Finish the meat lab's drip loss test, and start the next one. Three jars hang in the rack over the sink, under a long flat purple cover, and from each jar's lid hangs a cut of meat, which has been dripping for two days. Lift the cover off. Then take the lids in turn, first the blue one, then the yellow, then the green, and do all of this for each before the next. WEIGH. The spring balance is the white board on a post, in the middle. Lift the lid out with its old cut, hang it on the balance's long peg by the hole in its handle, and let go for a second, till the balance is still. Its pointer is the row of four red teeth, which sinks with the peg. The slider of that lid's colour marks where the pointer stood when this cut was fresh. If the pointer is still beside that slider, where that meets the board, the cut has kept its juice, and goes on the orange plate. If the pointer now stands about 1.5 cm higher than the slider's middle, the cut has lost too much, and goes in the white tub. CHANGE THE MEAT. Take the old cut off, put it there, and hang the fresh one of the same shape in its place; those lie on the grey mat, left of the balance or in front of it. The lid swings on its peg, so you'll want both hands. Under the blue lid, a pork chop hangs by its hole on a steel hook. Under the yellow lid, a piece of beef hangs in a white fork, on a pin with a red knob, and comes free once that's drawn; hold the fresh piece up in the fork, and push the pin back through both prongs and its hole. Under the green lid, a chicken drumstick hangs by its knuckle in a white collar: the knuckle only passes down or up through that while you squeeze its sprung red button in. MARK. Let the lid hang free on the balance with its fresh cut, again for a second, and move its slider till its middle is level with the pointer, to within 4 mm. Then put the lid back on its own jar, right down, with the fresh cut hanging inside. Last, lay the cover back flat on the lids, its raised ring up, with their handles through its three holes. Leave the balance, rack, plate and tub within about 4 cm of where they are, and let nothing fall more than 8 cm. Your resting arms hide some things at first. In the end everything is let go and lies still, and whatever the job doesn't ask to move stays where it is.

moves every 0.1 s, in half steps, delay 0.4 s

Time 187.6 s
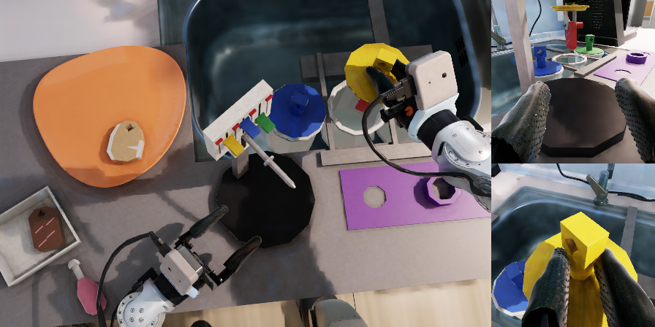C575 R544663328457538582589501546019e591632255 L499682278574494567567500426052e463674203

R501514502 L504496499
R504514501 L504496499
R502518501 L504498499
R502516501e501520498 L504498499
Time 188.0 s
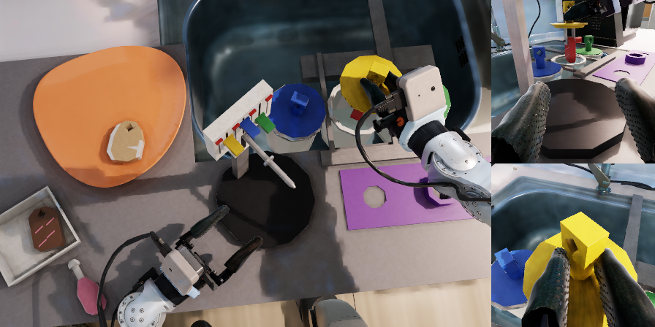C575 R544671328458538582589501545019e590637256 L499681278574493567567500425052e463674203

R500514500 L504498499
R501508502 L504498499
R500502506 L504498499
L504498499
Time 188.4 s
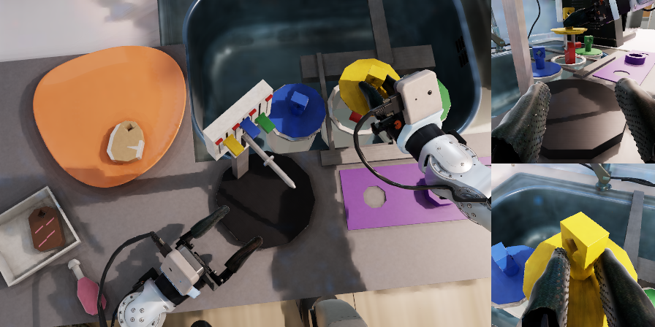C575 R545674328458538583589501545019e589638256 L499681278574493566567500425052e463674203

L504498499
hold
hold
hold
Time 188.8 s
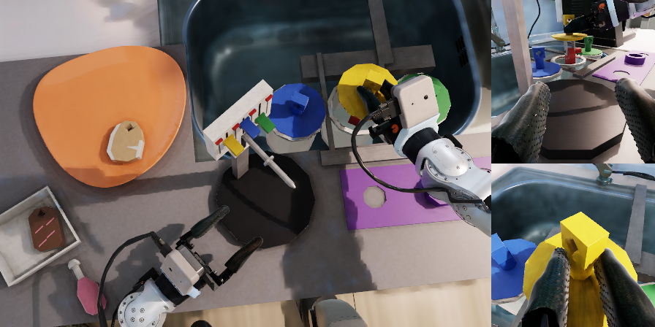C575 R545677328458538583589501545019e589641256 L499681278574493566567500425052e463674203

hold
hold
hold
hold
